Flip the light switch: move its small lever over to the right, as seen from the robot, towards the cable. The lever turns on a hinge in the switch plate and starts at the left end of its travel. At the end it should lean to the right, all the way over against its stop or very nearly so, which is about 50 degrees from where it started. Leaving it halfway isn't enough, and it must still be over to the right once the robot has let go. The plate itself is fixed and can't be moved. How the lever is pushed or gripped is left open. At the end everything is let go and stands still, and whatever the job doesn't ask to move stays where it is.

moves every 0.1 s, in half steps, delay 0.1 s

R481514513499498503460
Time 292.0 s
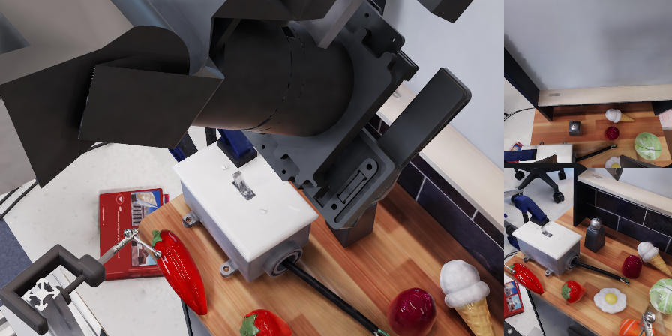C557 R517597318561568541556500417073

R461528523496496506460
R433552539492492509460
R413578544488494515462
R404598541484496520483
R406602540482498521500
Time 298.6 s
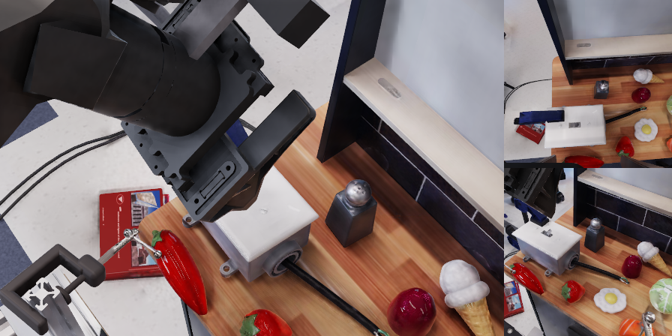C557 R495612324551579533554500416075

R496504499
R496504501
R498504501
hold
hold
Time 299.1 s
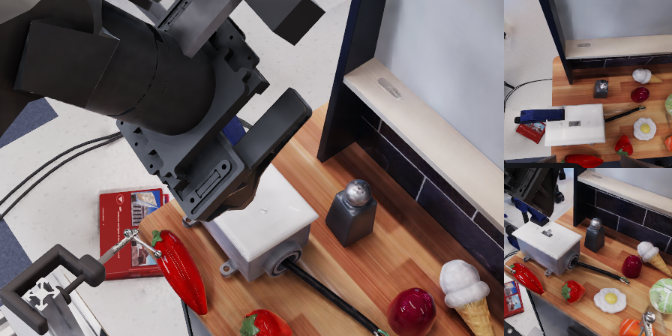C557 R495612324551580533554499416075

hold
hold
hold
hold
hold
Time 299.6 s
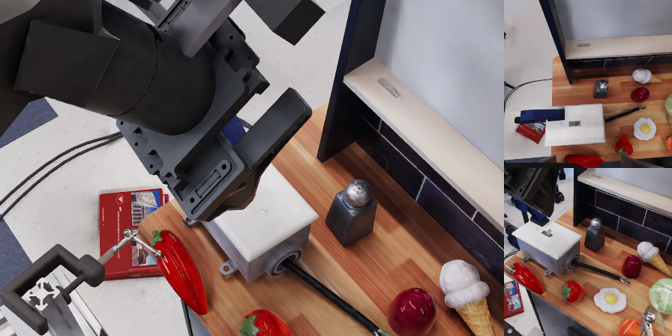C557 R495612324551580533554499416075

hold
hold
hold
hold
hold
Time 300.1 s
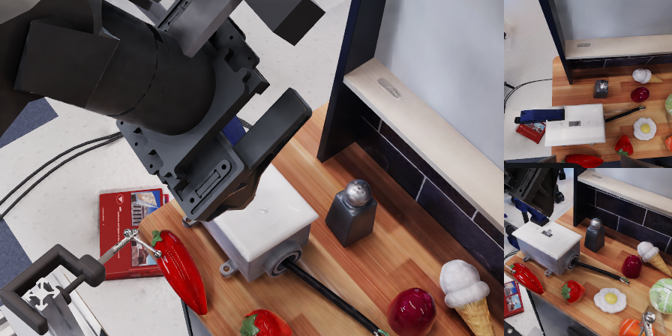C557 R495612324551580533554500416075

done
